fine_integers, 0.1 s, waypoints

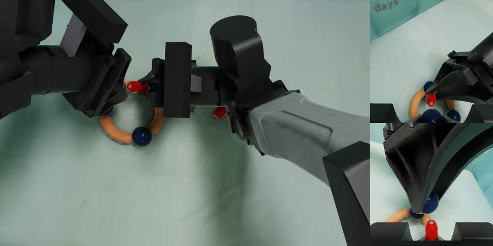R 309 71 50, 5 94 -33, 95 5 29, 15. L 284 110 99, 42 -53 -74, -68 -72 13, 30. Camera 85 -15 649, 28 3 -96, 9 -100 0
30884,7054,5022,-12930,-16933,-12520,1462,28410,11046,9912,24558,-9126,8659,3043

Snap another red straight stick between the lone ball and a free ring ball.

30623,7039,4834,-12794,-16986,-12410,0,28596,10802,10155,24376,-9201,8897,0
